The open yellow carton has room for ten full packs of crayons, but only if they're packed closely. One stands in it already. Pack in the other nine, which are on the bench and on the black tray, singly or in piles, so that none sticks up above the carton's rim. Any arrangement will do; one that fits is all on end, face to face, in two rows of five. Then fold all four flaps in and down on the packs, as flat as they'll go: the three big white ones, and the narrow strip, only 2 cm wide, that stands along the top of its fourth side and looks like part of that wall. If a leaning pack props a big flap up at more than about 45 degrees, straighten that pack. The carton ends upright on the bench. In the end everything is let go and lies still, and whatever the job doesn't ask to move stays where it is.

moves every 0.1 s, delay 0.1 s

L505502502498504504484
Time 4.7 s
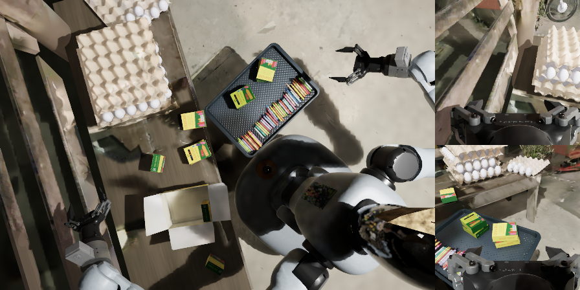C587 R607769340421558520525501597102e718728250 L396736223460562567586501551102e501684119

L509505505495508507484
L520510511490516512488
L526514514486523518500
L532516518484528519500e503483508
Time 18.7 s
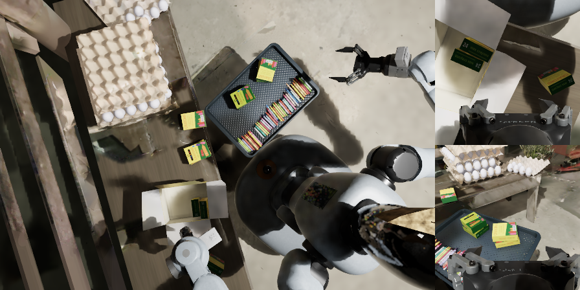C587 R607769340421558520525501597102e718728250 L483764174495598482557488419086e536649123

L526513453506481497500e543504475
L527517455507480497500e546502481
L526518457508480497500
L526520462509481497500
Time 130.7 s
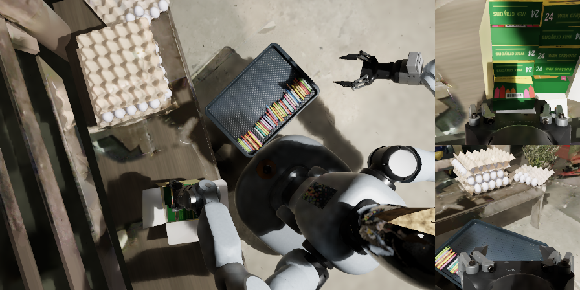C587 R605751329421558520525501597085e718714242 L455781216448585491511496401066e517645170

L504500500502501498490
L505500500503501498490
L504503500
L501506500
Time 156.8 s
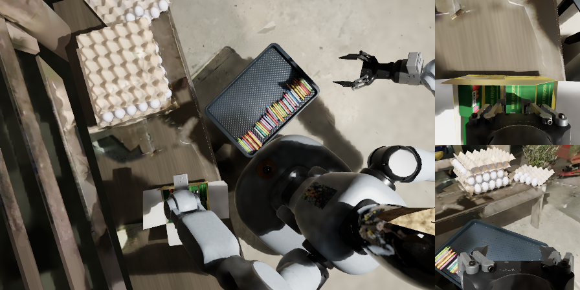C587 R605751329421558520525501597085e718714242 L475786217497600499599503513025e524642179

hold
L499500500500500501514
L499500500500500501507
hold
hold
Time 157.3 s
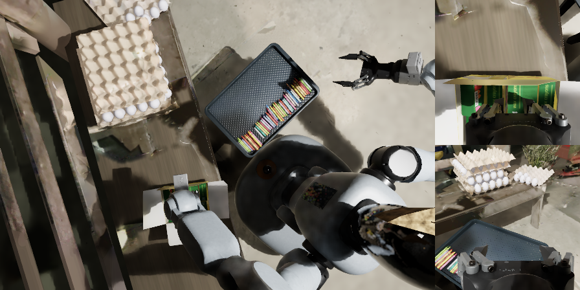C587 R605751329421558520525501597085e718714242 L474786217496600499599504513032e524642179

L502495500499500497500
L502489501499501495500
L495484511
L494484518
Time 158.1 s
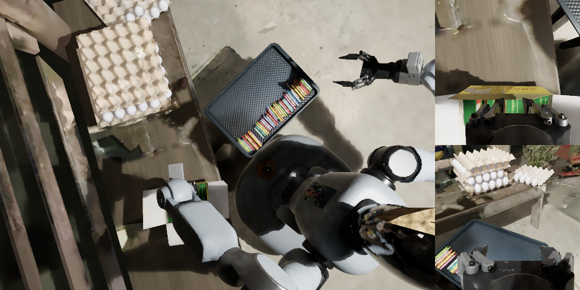C587 R605751329421558520525501597085e718714242 L473780226500600498599500512032e524642183

L499510503
L500509501
L500506500
L501503500
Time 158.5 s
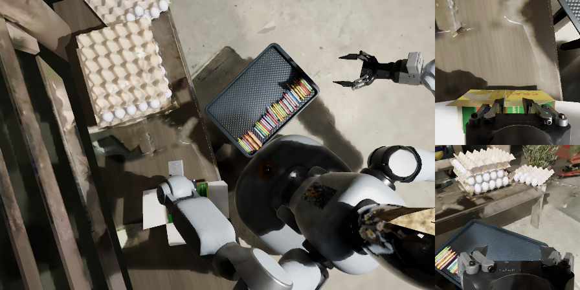C587 R605751329421558520525501597085e718714242 L473783227500600498599500512032e523644185

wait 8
L500500498
L501501495
L501501493
L500501492
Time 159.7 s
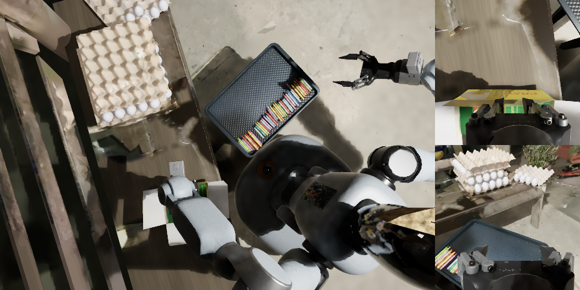C587 R605751329421558520525501597085e718714242 L474784226500600498599500512032e522644185

L499502493
L500504492
L500505492
L500506491
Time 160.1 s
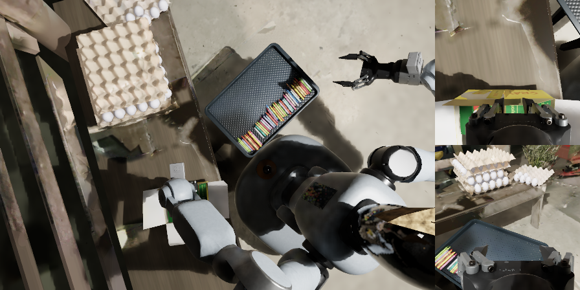C587 R605751329421558520525501597085e718714242 L474784226500600500599500511032e522643183

L500500500500500500500
L500500500
hold
hold
L499496500499499500478
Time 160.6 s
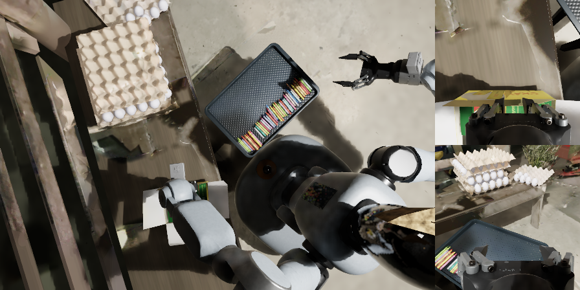C587 R605751329421558520525501597085e718714242 L473784226500600500599500511032e522643183

L499492502498499500478
L499488494498499500484
L500487486
L500495480
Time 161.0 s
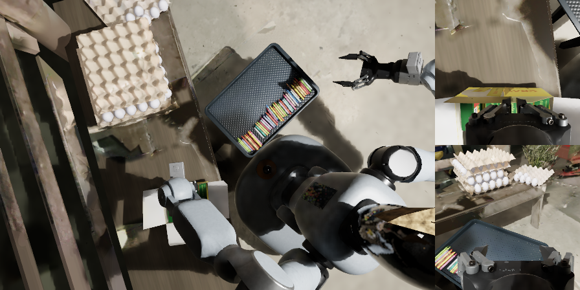C587 R605751329421558520525501597085e718714242 L474782225500600498599500512010e523643183

L503506478
L503511485
L501510494
L500505499
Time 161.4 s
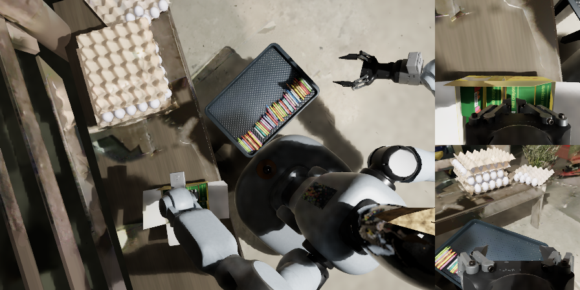C587 R605751329421558520525501597085e718714242 L474783218500600498599500513009e524642179

L501502500
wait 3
L499501501
L499503501
L499504501
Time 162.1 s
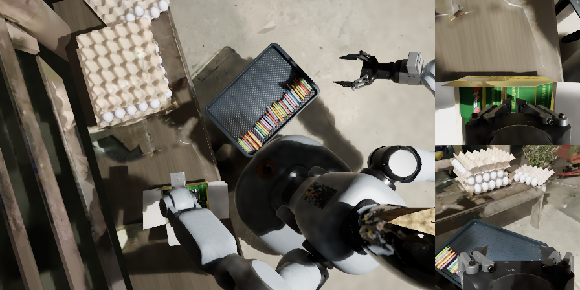C587 R605751329421558520525501597085e718714242 L474785218500600498599500513009e523642180

L500503501
L500503501
L500503501
L500503500
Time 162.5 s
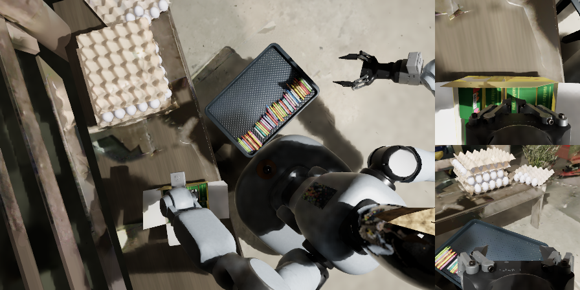C587 R605751329421558520525501597085e718714242 L474786218500600498599500513009e522643180

L500502501
L500502501
L500502500
L500502500
L500503500
L500503500
L500503500
L500503500
L500502500
L500502500
L500503500
L500503500
L500502500
L500502500
L500503500
L496496500500500500491
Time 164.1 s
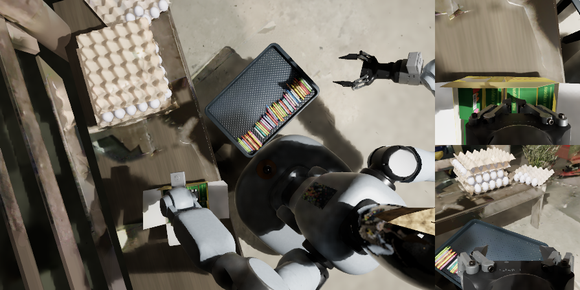C587 R605751329421558520525501597085e718714242 L474786218500600498599500513009e522643180

L493489500500500500491
L473489498
L454492497
L447498496
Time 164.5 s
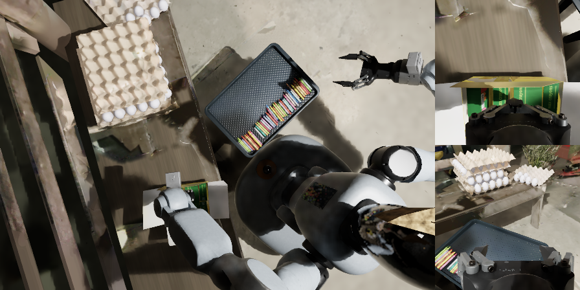C587 R605751329421558520525501597085e718714242 L468784217501600498599500512000e520644180

L450502496
L468507498
L484510499
L496507500
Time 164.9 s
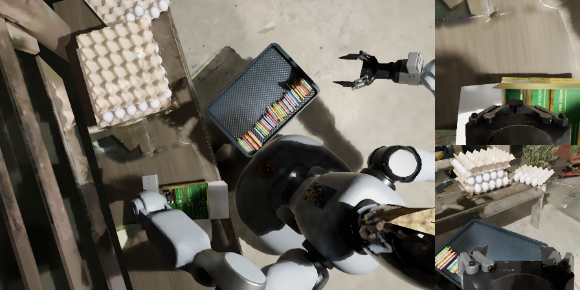C587 R605751329421558520525501597085e718714242 L453785216500600498599500513000e512650181

L498502500
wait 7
L500499501
L500501501
L500503501
L500504501
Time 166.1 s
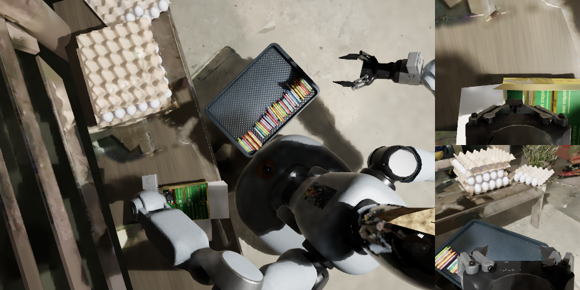C587 R605751329421558520525501597085e718714242 L452786216500600498599500513000e511651182

L503505500
L505505500
L508505500
L511504501
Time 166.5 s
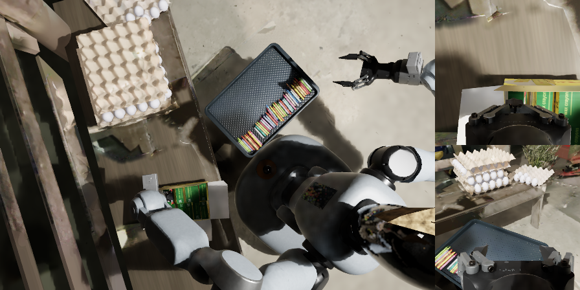C587 R605751329421558520525501597085e718714242 L452787216499600498599502513000e511651182

L514502501e506496505
L516502501e506496505
L516502500
L515503500
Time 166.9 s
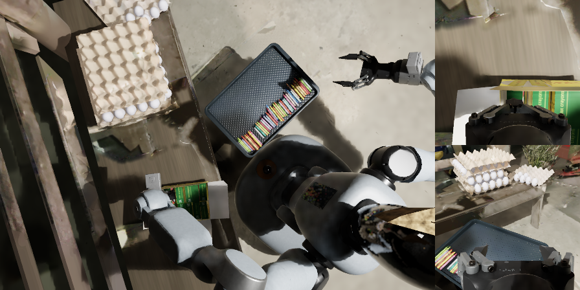C587 R605751329421558520525501597085e718714242 L454787217498600498599502513000e513650183

L512503499
L512503499
L512503500
L510502500
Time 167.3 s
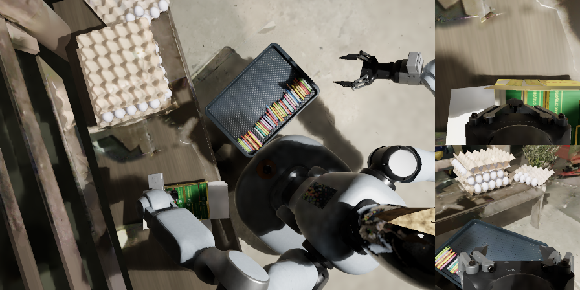C587 R605751329421558520525501597085e718714242 L456787217498600498599502513000e514649182

L508503500
L507503500
L506503500
L506503500
L506503500
L500500500500500500500
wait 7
L502500500
L504501500
L505502501
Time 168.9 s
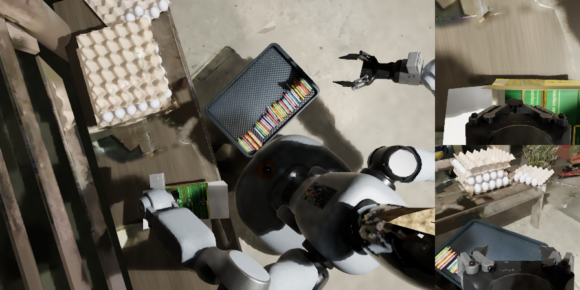C587 R605751329421558520525501597085e718714242 L457787217498600498599502513000e514649182

L506503501
L507503501
L508502501
L509501501
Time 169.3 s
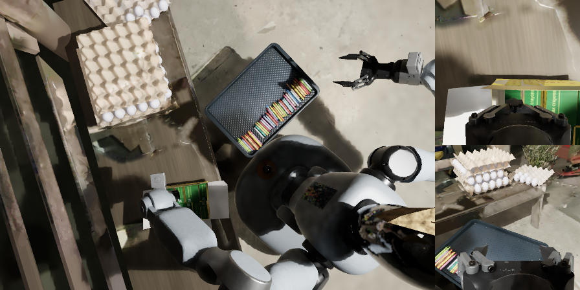C587 R605751329421558520525501597085e718714242 L457787217497600498599503513000e515648182

L509501501
L507502501
L505503500
L504503500
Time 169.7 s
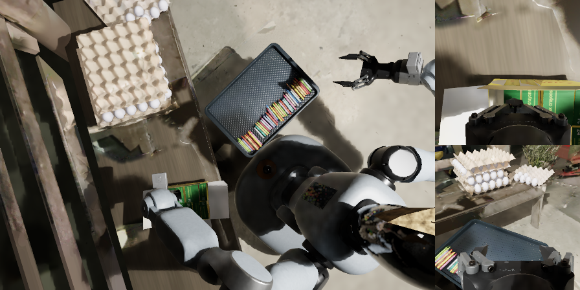C587 R605751329421558520525501597085e718714242 L459787217498600498599503513000e515648182

L504502500
L504501500
L504502500
L500500500
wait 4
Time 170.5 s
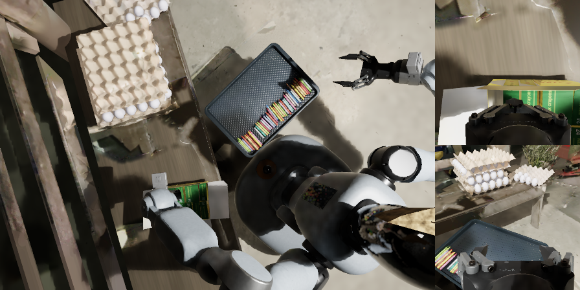C587 R605751329421558520525501597085e718714242 L459787217498600498599502513000e515648182

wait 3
L500493500
L500485500
L498480506
L495478511
L494486519
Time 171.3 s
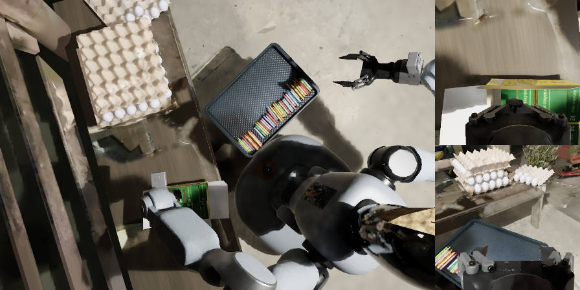C587 R605751329421558520525501597085e718714242 L460783219500600498599500513000e517647182

L494494524
L496503518
L497507509
L498507502
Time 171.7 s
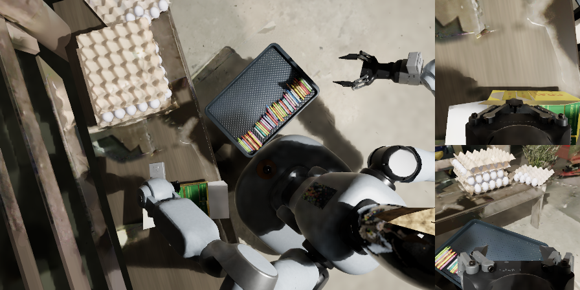C587 R605751329421558520525501597085e718714242 L459781226499600499599501513000e517648186

L498506500
L498503500
hold
hold
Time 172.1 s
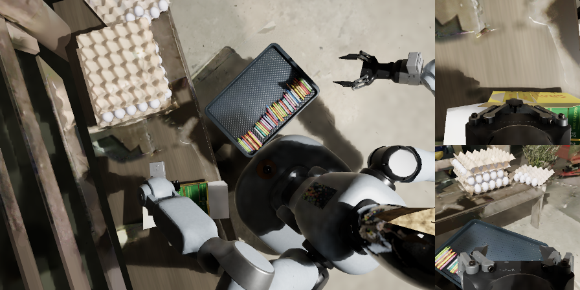C587 R605751329421558520525501597085e718714242 L458784226499600498599501513000e516649187

hold
L501499498500501500500
L503498496
L503499494
L501499493
